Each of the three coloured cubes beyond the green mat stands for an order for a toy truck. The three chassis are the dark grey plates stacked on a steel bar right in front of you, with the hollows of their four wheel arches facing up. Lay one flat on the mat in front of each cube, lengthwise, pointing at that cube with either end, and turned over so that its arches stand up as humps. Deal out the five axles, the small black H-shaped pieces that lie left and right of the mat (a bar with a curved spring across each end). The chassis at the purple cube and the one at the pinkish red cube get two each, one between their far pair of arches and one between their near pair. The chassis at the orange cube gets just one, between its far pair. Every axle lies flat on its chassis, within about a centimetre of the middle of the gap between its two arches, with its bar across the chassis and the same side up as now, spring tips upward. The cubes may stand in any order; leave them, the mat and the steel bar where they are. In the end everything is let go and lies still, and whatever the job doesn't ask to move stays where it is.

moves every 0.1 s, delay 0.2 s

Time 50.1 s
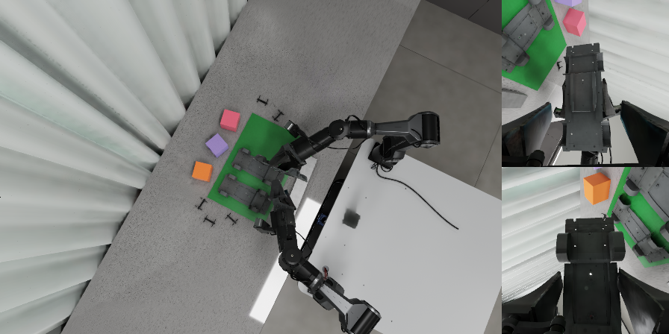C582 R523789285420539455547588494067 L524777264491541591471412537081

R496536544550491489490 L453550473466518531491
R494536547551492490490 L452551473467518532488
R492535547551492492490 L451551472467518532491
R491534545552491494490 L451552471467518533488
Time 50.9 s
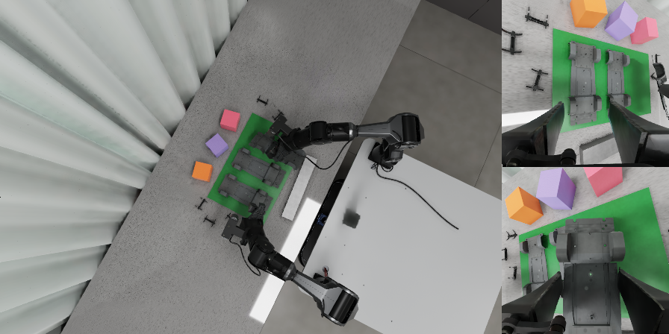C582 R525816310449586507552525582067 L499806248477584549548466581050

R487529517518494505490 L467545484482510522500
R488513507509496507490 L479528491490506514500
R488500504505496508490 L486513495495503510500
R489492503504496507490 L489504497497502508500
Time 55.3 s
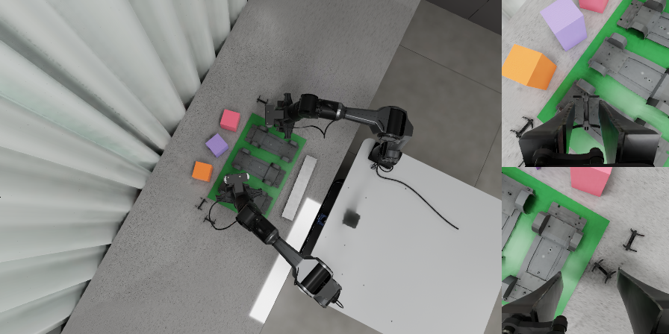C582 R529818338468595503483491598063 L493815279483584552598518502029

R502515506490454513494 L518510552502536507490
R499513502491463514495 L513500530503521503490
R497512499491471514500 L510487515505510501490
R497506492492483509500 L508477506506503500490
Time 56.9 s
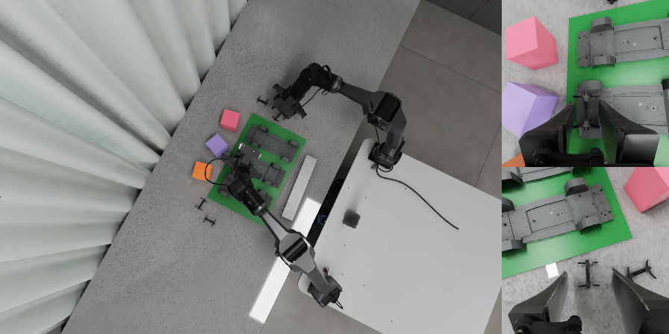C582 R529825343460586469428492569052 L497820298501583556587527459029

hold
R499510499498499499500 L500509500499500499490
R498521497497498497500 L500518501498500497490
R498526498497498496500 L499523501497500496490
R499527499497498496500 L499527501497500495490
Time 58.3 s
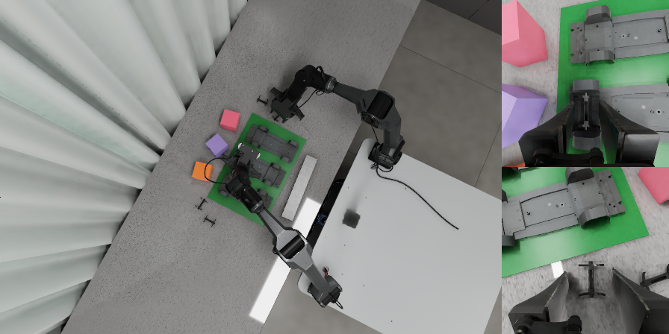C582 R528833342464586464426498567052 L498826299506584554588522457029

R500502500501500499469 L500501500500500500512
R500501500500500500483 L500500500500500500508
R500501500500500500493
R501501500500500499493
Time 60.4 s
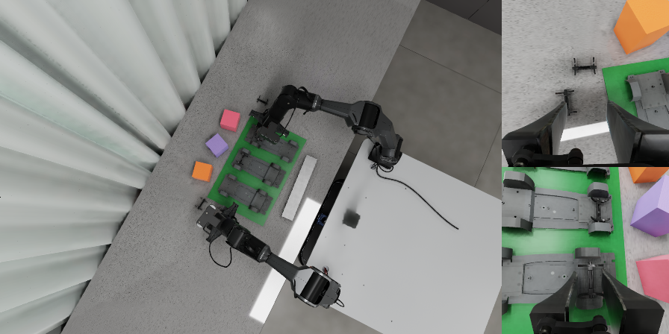C582 R510825321462585463412480544028 L472820243458586528551497586048

R499494501 L490507494497498503500
R499496501 L491506496496500503500
R499498500 L491506497496500504500
L491506497496501504500
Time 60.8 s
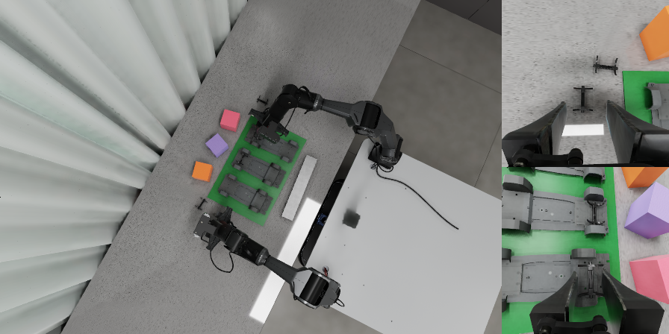C582 R510823321460584464413478544028 L470821241456586526544496590048

L493505498497501503500
L497505499
L499503500
hold
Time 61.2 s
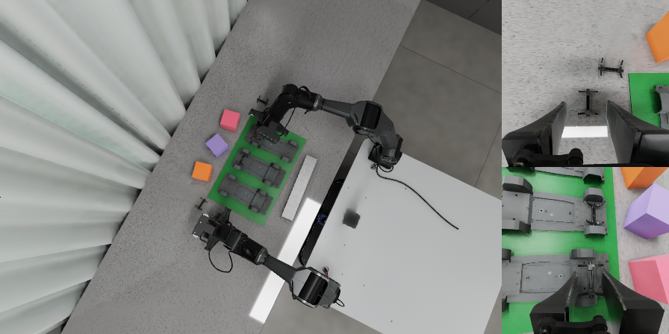C582 R510822321460584464413478544028 L468822240454586523544499590048

hold
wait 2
R501509499499500498490 L498510504
R502517498498499496490 L495520507
R502522498498499495490 L496525506
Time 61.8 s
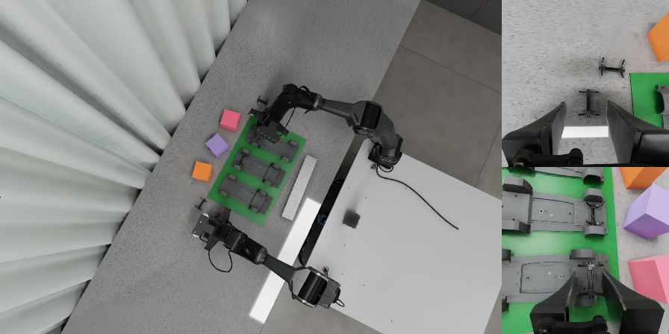C582 R509822321460584464413477544028 L468823240454586523544500590048

R502527499497499494490 L498524503
R503523499498500494490 L499514501
R503516499498500496490 L499505501
R503510499499500497490
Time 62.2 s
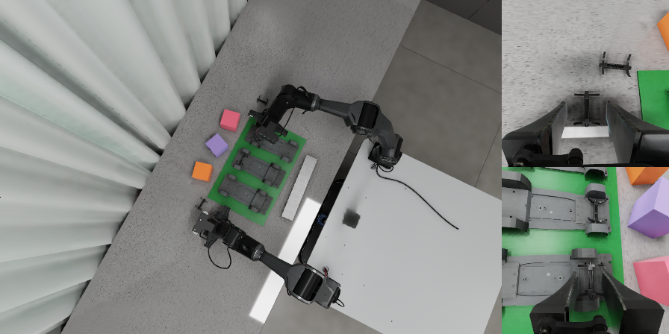C582 R509827321463585462412481544028 L467831242454586523545500589048

R503508499
R503508499
R503508499
R503508499
R502506499
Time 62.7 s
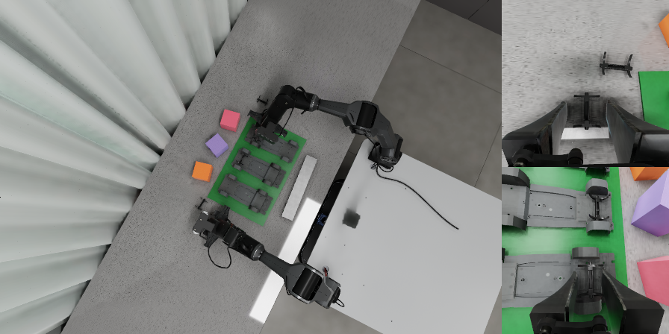C582 R509828321463585462412482544028 L467831242454586523545500590048

R501503499500500499514 L500500499499500500473
R501501500500500499513 L500501499499500500473
R501500500500500500508 L500501499500500500485
L500500499500500499492
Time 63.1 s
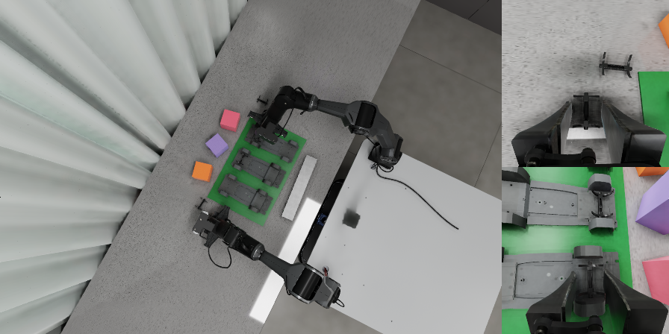C582 R510829320464585461412483544040 L467831242454585523545500590029

L500500499500500499492
L500500499500500500492
R501484501501501502500 L501485499
R502469502502502505500 L501469499
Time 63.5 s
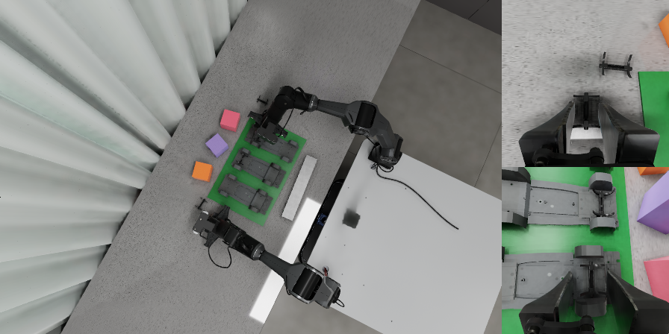C582 R510830320465585461412483544040 L467831242453585523545500590029

R503462513500516505500 L519458512500513500490
R503461524497530504500 L535450526500527501490
R503474535494542501500 L554457541501541502490
R501487542492548499500 L565468551501548502490
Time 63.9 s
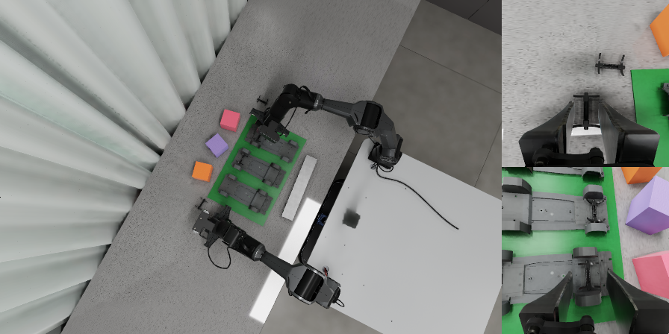C582 R511820323457584466419481555040 L471823244458587526554501584028

R500496545492550499506 L570480554502551501490
R499500546492550499506 L574489553501552500490
R498502547493551500505 L575496552501552499490
R498503548494551500500 L577499552501553499490
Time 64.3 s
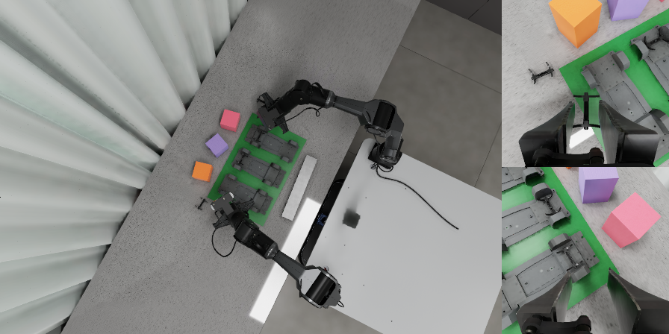C582 R514819336448584485459491591046 L491816260477587544590502543028

R499506548494551500500 L575502553502552499490
R499508548495550501500 L574507552501551498490
R497510542497541501500 L564511543501542496490
R496511536499533502500 L554512534501534496490
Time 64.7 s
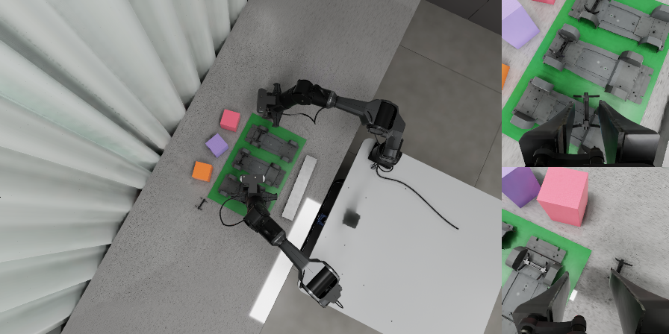C582 R516822349451587507515501599048 L513818275503587549599505486028

R493503525503518503500 L535506520501520495490
R492496517505508504500 L522499510502510495490
R491491513506502504500 L515494504502504494490
R491490511507500504500 L513493503502502494490
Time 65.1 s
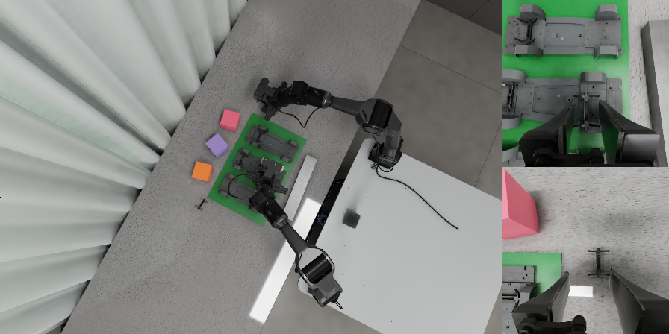C582 R518828355458589516543505590048 L522823283516588545591505459029

R491490511507499504500 L513493503502502494490
R492491510507499504500 L513493503502502494490
R492492508505499503500 L510494502501501496490
R495495505503499502500 L506496501
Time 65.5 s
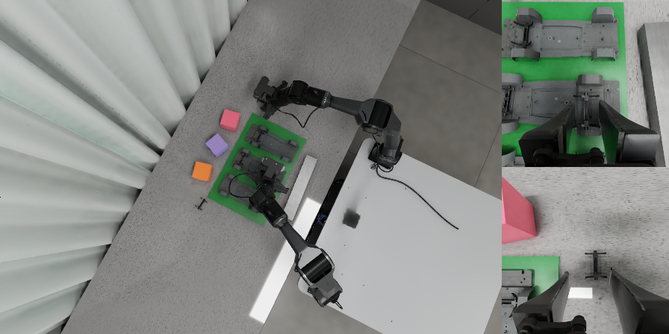C582 R517827356457588518543503590048 L524822283518587546591503458029

R497497502 L504497501
L503498501
L502498501
hold
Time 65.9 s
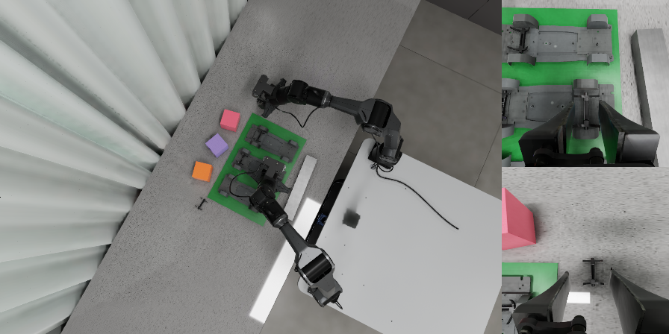C582 R516826357455587520543502590048 L525821284521586546590501457029

hold
hold
hold
R498511504 L499507500
R496521507 L499514500500500499490
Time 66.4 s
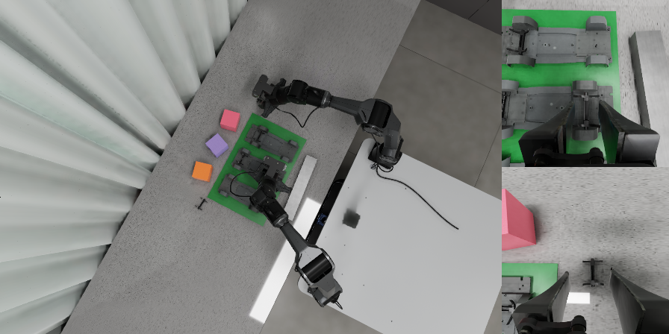C582 R516825357454587520543501590048 L526821284521586546591501458029

R497526507 L499519500
R501527505 L498522500
R503518503 L497518500
R503508502 L497513500
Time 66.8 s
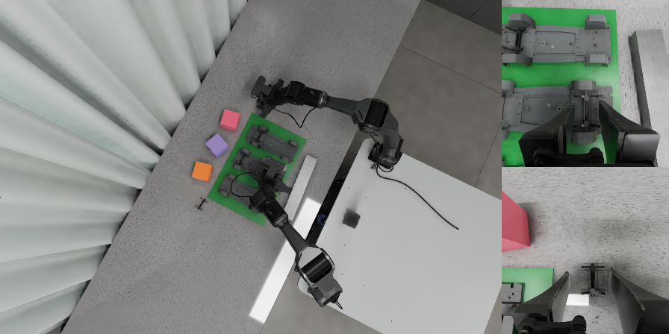C582 R514832359454586520542501591048 L526824284522586546591500457029

R503503502 L497508499
R503503502 L497507499
R504503502 L497507499
R504503502 L497506499
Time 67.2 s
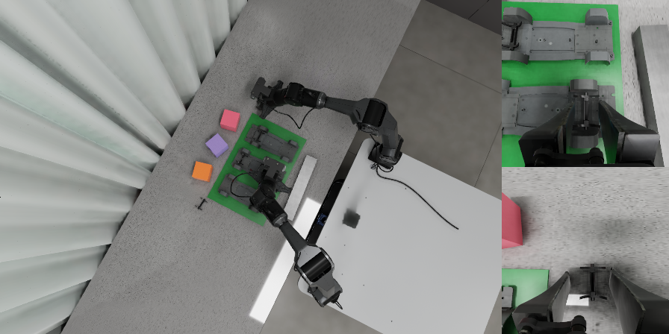C582 R514833359454586520542501591048 L526826284522586546590500457029

R503502501 L498504499
R503502501 L499502499
R503502500499501499473 L499501500500500500514
R503502500500501499473 L500500500500500500512
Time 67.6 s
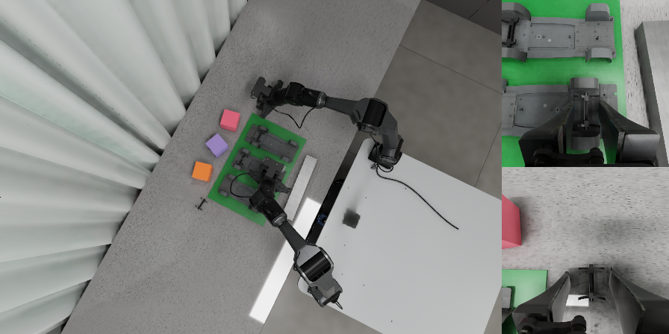C582 R514834359453586521542501591048 L526827284522586546591500458029

R502502498500501499486 L500500500500500500508
R501502497499500499493
R501502497500500499493
R501502497500500499493
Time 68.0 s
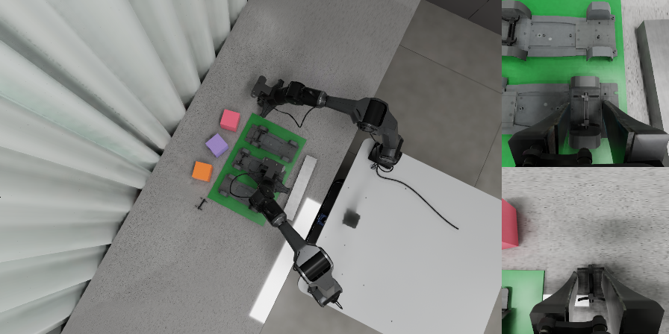C582 R514833360454586521543501590028 L525827284522586546591500458040

R501486497 L499484498501499500500
R502471498 L499469497501499501500
R509461482501485500490 L480457488503494503500
R513452467502471502490 L462450479504488505500
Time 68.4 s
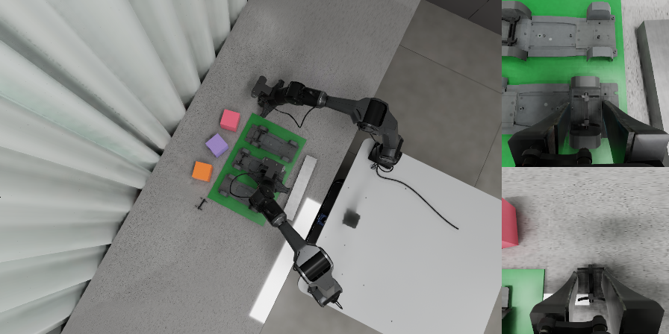C582 R516833359457588520544501590028 L525825284521586547591500458040

R517459452503458504490 L440459470504483506508
R522472445503453503490 L429469467503480507508
R525486443502450502490 L425481465502480506509
R525493441502449502490 L424488465502481505506
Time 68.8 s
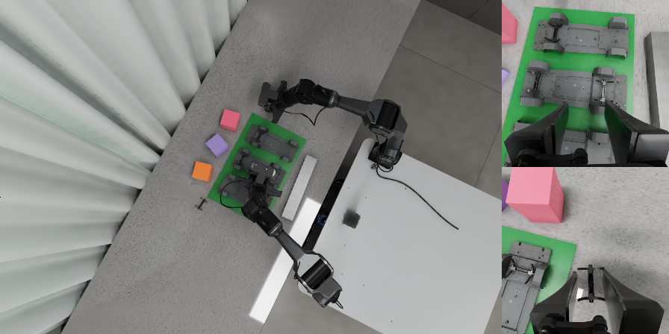C582 R521820346451587503506500600028 L509813277510584553596506473047

R525498440501449502490 L423499466501481504507
R525501439500449502490 L423508466499482502505
R526506436499449501490 L425515467499482501507
R526511434498449500490 L427519467499483501505
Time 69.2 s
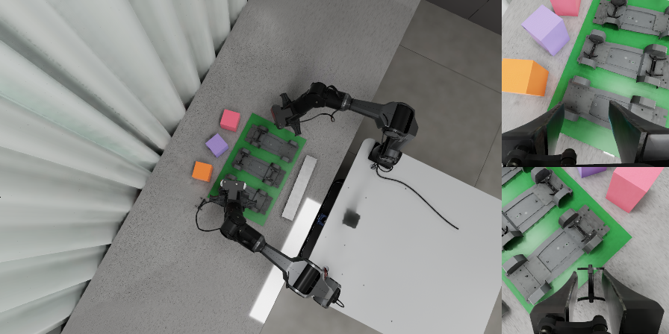C582 R530819328456587479451496587028 L484812265494583555599510495056

R523513443497458499490 L441521473499486501500
R519513453496466499490 L453521479499490501500
R512508469495480498490 L472510487499494501500
R507504480495490498490 L486498496500497502500
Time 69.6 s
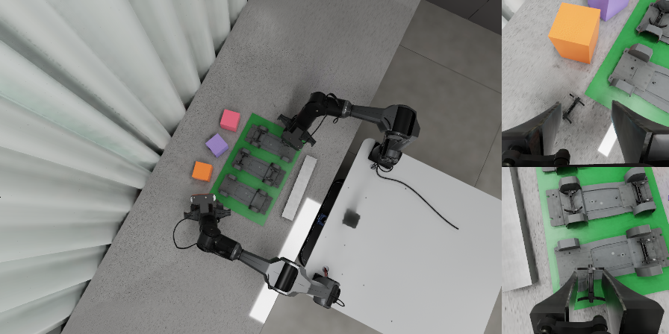C582 R537823311470588463415493552028 L464823255488584552599508511060

R504503486494496497490 L494490499500498503500
R503503488494498497490 L497487499500499503500
R503502489494498497490 L498488499500499503500
R503502490494498497490 L498488499500499503500
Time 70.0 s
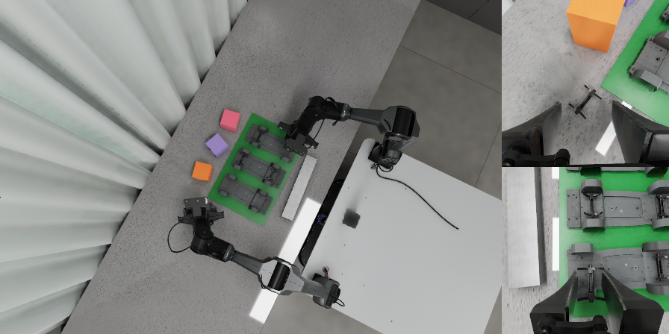C582 R538823309472588462412492546028 L461825254487585552599507513060

R502502491495499497490 L498489499
R501502494496499498490 L499490500
R500501497 L500491500
L500495500
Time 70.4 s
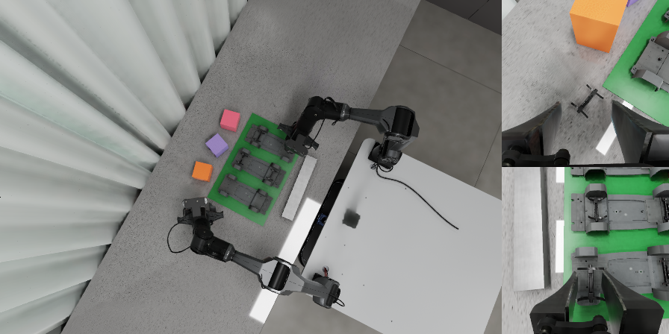C582 R538823307474587458411495546028 L460824254486585551599508514060

hold
hold
hold
hold
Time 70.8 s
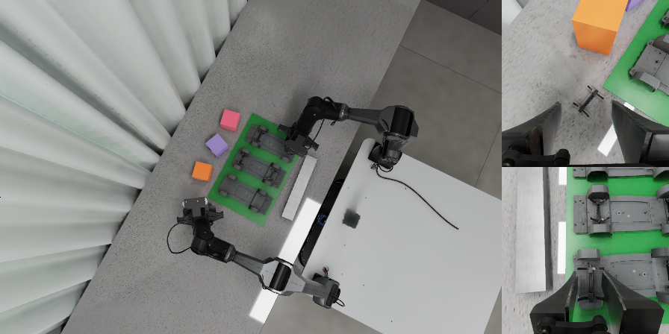C582 R538824306475586456411497545028 L460822254484584551599510514060

R500508498499499498490 L500510506499501499500
R501517496498499495490 L500521511499502497500
R501521497498499496490 L500527510498502496500
R501521498498499497490 L501531506498502496500
R501514499 L501523502498501497500
R501508500 L500514501
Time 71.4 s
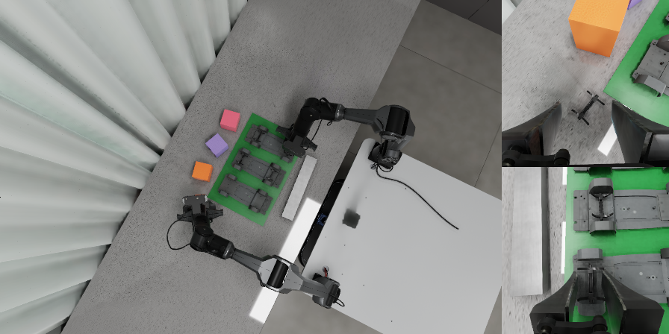C582 R539829305479586454410502544028 L460827256487585551599508512060

R501504500 L499510501
R501503500 L499509501
R502502500 L499509501
R502502500 L499508501
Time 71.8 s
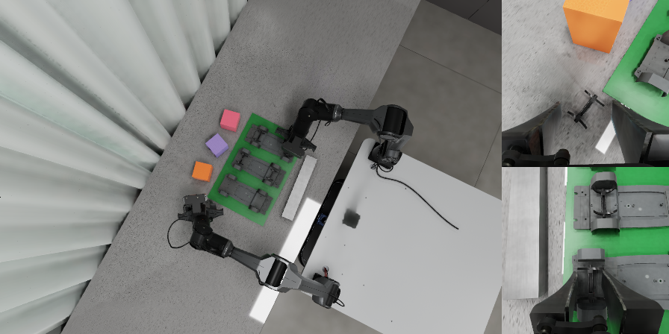C582 R538831305479586454410502543028 L460829256488586550599507512060

R501502500500501500514 L499507501500500499479
R501501500500501500513 L499504500500500500479
R500501500501501500508 L500502500500500500489
hold
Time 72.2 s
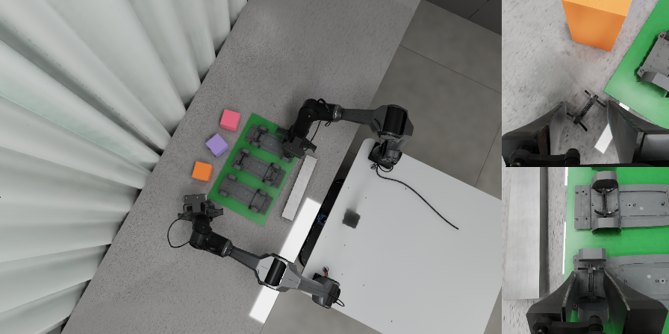C582 R539831305480586453410503544040 L460830257488586550599506512042

L500502498
L500502498
L500501498
L500501499500489499500
L500501499501478499500
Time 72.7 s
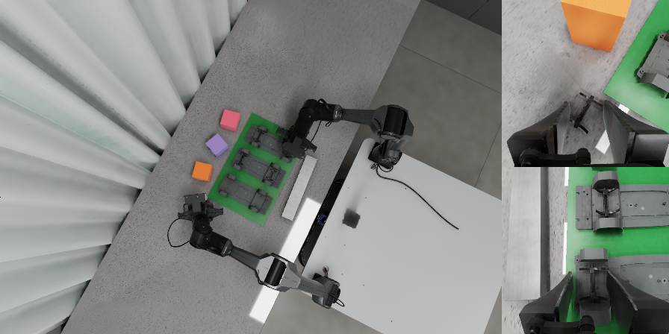C582 R539831305480586454410502544040 L460830257488586550599507512041

L499501499501468499500
L499501498501464498500
L500501497500467498500
L501502497500471498500
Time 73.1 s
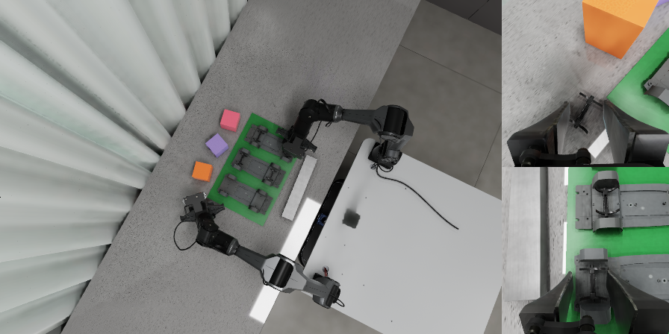C582 R539831305479586454410502544040 L460830258474585546592507540040

L501502496499482499500
L501502496499491499500
L500502496498497499500
L501502497
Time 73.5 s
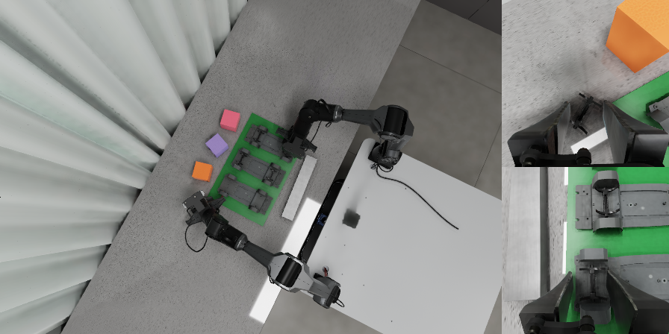C582 R539831305480586454410502544040 L460830258464585540580505560040

L501502497497511500513
L501502497497524500513
L501502498497534501508
L501501501498538501500
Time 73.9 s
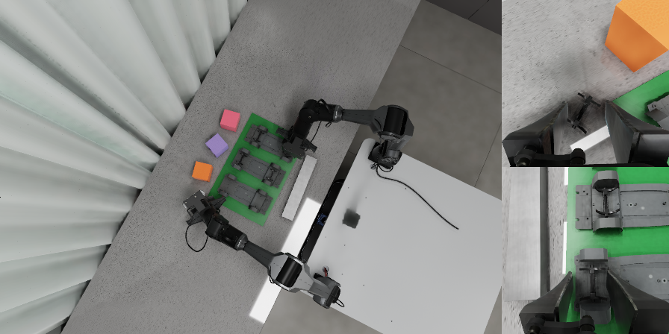C582 R539831305480586454410502544040 L460830258469586541585506553051

L502501501499533501500
L502501500499527501500
L502501499500516500500
L502501499500509499500
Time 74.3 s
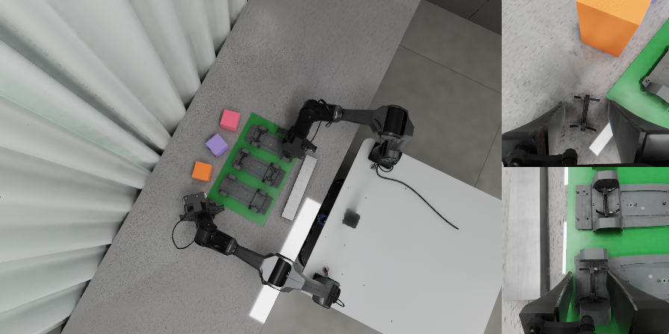C582 R539831305480586454410502544040 L460830258483586549597507522053

L502502499500504499500
L502502500
L502501500500502498467
L502501500500502498467
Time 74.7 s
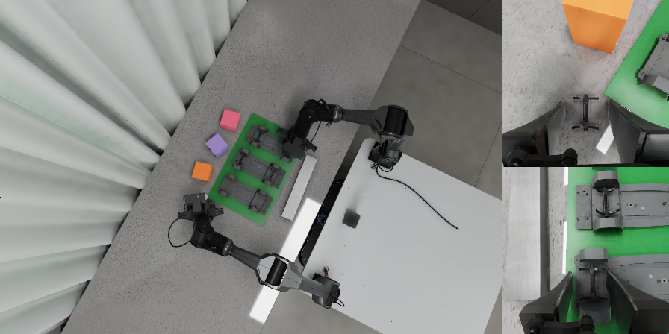C582 R539831305480586454410502544040 L460830257487586550599508513053

L500501500500501499481
L499500500501500500492
L499500500501500500492
L499500500500500500492
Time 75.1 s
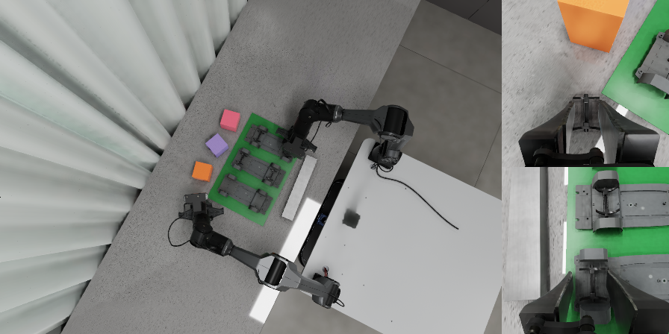C582 R539831305480586454410502544040 L460830257489586550599506511029

R501486501501501502500 L501484500501499502490
R502471503501502504500 L502467500503498505490
R506458519499511507500 L518452511503508510490
R511447533496518510500 L535440522504518514490
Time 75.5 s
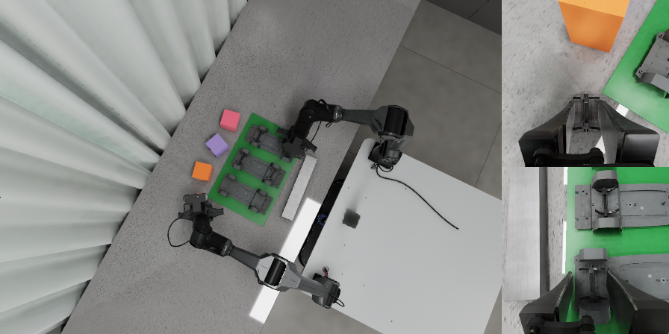C582 R539830305478587456411501545040 L460830257489586550599507511029

R517456551490526510500 L553456535503532516490
R520469560486530509500 L568477546501542515490
R517484553486526507500 L561500542500538511490
R513492542488520507500 L549512533499531507490
